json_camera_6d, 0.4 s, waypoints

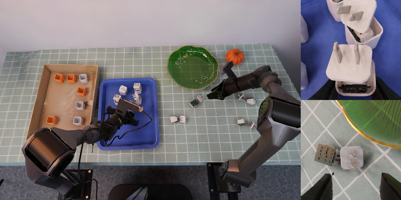R 272 -30 900, -61 26 75, 58 -50 65, 41. L -93 46 916, 30 -27 91, 89 43 -16, 31. Camera 900, 0 -36 -93
{"right": {"position": [0.272, -0.030, 0.900], "rotation": [-0.544, -0.825, -0.154, 0.575, -0.500, 0.648], "gripper": 0.041}, "left": {"position": [-0.093, 0.046, 0.916], "rotation": [0.350, -0.859, -0.375, 0.887, 0.433, -0.164], "gripper": 0.031}}

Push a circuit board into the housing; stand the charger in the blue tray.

{"right": {"position": [0.273, -0.033, 0.900], "rotation": [-0.547, -0.822, -0.159, 0.577, -0.508, 0.640], "gripper": 0.042}, "left": {"position": [-0.094, 0.052, 0.918], "rotation": [0.365, -0.858, -0.361, 0.881, 0.443, -0.164], "gripper": 0.000}}
